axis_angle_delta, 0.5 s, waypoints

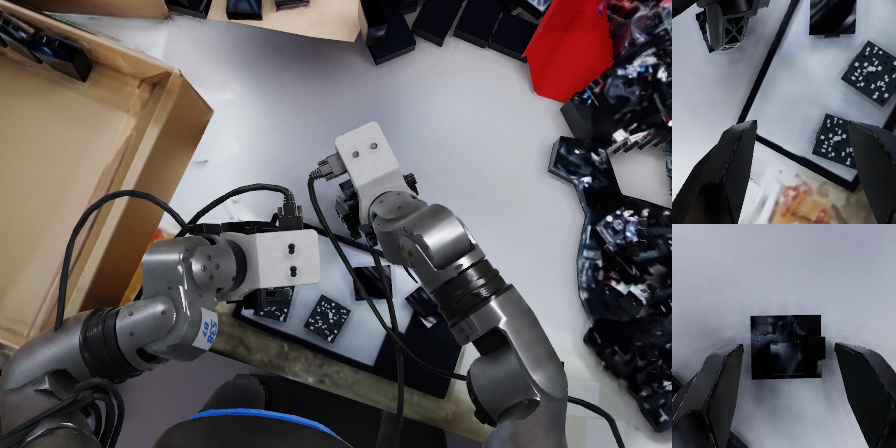R 329 -35 17, 41 26 -88, 52 -85 -1, 52. L 227 45 85, 18 -43 -89, -98 -18 -11, 51. Camera 129 -21 888, 18 2 -98, 10 -99 0

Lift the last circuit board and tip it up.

right position: 0.2 0.0 -0.5; rotation: 0.65 -0.44 0.62 0.2; gripper: 4.5
left position: 0.0 0.0 0.0; rotation: 0.72 -0.57 -0.39 0.1; gripper: 5.2
